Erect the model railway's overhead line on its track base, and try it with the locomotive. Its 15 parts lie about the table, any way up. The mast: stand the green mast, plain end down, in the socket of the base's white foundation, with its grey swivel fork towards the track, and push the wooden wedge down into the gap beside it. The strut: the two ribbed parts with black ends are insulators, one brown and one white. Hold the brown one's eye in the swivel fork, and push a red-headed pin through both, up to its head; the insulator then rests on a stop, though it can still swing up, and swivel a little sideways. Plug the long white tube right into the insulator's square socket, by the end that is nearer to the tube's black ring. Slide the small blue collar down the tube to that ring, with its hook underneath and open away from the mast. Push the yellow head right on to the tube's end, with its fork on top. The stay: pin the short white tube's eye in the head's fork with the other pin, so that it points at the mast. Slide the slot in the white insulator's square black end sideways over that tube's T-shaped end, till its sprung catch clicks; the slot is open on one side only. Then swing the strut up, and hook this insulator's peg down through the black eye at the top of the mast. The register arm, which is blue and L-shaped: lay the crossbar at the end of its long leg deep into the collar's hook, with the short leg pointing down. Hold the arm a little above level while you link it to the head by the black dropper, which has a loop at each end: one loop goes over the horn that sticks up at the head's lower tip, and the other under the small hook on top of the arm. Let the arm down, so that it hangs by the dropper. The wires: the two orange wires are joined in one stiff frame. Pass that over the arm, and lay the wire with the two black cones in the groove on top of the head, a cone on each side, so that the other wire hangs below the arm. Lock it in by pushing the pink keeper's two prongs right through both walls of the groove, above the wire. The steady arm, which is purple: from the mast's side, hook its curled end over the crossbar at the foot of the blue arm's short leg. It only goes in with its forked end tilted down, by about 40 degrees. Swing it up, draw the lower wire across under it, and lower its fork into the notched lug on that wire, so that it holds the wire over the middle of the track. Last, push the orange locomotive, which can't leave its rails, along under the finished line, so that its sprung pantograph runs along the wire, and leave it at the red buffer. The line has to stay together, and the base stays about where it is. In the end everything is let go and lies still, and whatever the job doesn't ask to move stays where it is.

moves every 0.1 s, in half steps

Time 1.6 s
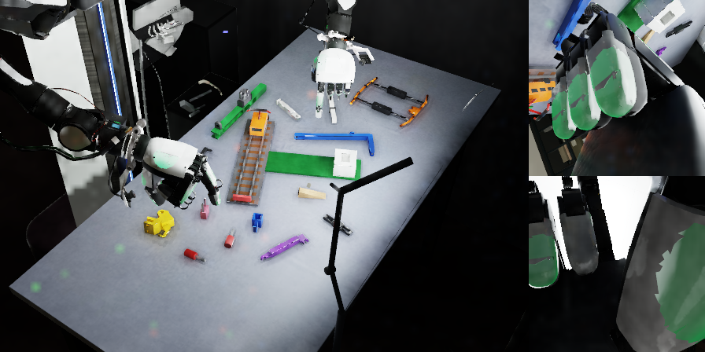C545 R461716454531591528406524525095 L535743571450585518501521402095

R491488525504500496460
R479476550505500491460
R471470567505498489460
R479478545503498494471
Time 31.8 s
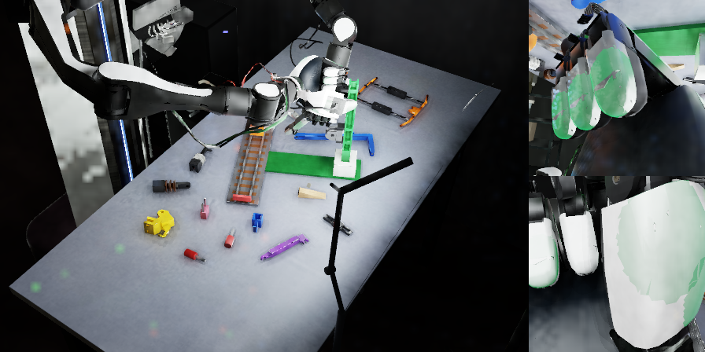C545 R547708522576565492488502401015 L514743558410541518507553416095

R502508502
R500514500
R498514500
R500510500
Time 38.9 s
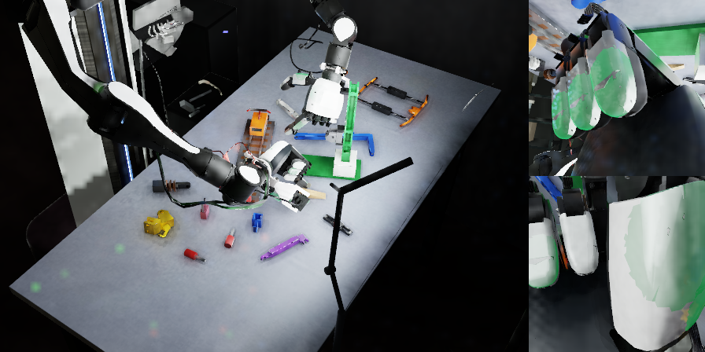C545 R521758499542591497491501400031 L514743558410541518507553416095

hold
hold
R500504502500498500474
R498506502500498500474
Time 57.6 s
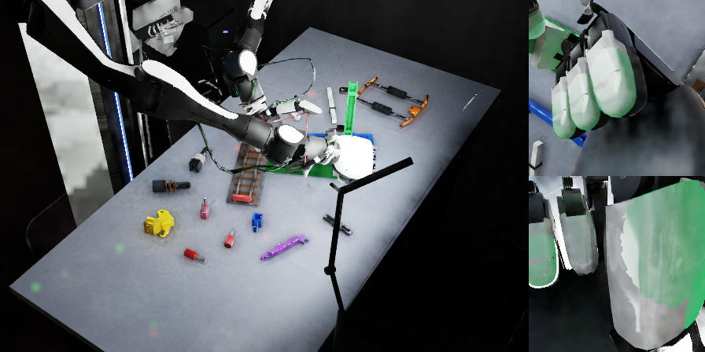C545 R546746515513546588403490520022 L526733520600504491493596473095

R504492504
hold
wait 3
R498492484500500500510 L504494520490490503500
R495484468500500500510 L510488541479478508500
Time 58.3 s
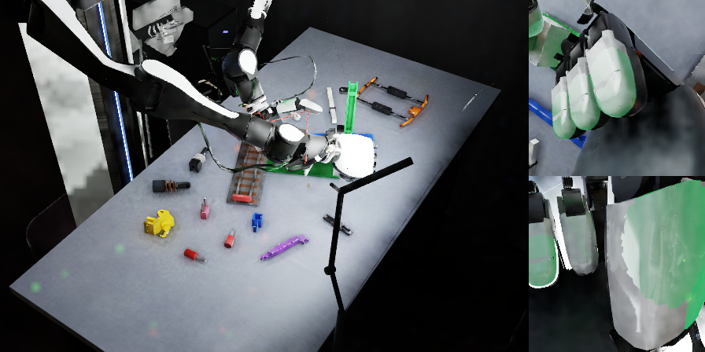C545 R546744516513545589402489519025 L527733522600506497493594467095

R493476450500500500509 L511484551475476511500
R493472434498502498506 L514482553475476511500
R473490433492492497505 L511484547477478509500
R451508439485482496505 L510486541481480508500
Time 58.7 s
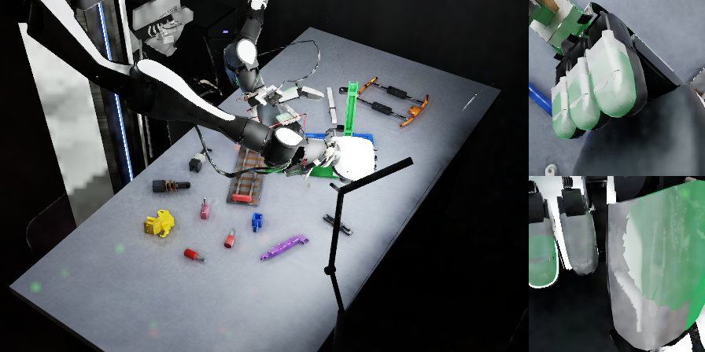C545 R543740506510548587401492515028 L529730531598515512493587451095

R447514451486480498500 L507490531485486508500
R439516454486480498500 L505490530485486508500
R437510454485476494500 L505492532483482510500
R441506458489478495500 L503492528485484510500
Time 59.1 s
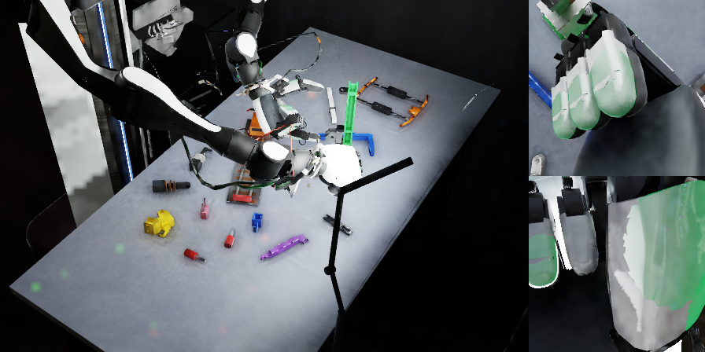C545 R533743499499556583400497500028 L530729536595523521494580440095

R439506454487480495500 L503492526485484510500
R437506452485478494500 L503490526483482510500
R439504460487480493500 L502490522485484508500
R439502456487480493500 L502492520485484508500
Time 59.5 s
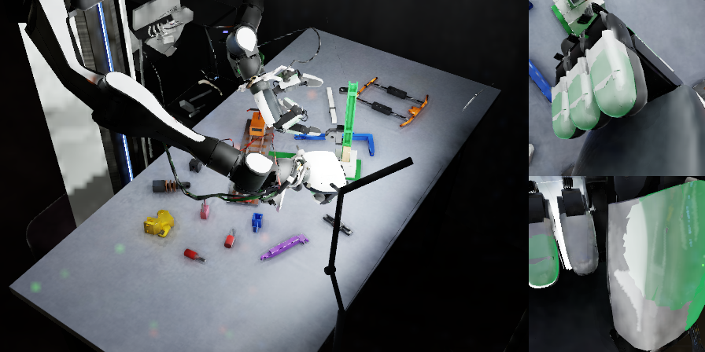C545 R522744491490565576401501486028 L530728541590533530497573431095

R433502457487476491500 L500494522483482510500
R440500462489480493500 L500494518485486510500
R437502458487480493500 L500494518485486510500
R435500457485476492500 L500496520483482512500
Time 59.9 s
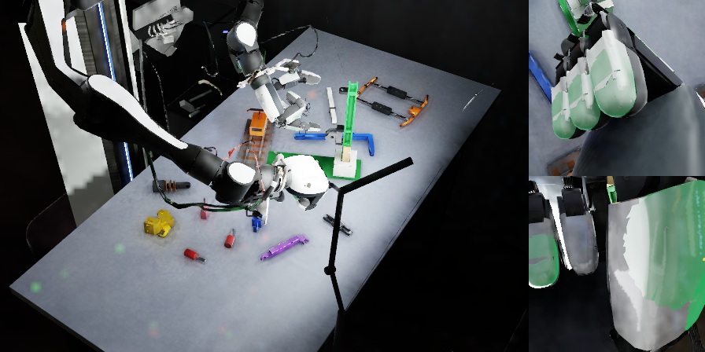C545 R512744485484572567405506471028 L530729545583543536500565424095

R440500464487480493500 L502494516485484510500
R439502460487480493500 L501494514485484508500
R435502459485478492500 L500494514483482510500
R440502462487480493500 L499494512485484510500
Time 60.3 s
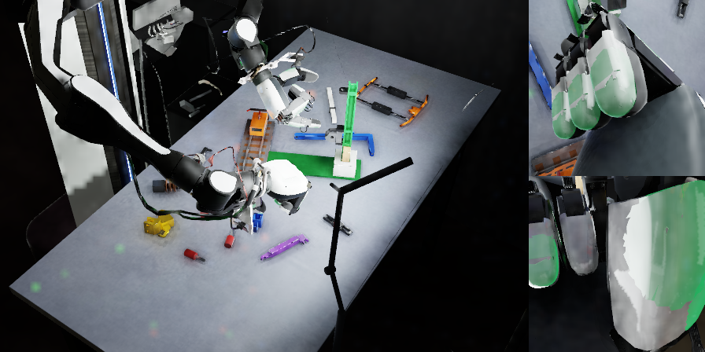C545 R501745478479579557410508456028 L530729548574553541505556417095

R437502460487480493500 L499494510485484510500
R435502457485476492500 L499496510483480510500
R440502462487480493500 L499496508485484508500
R439502460487480493500 L501496508485484508500
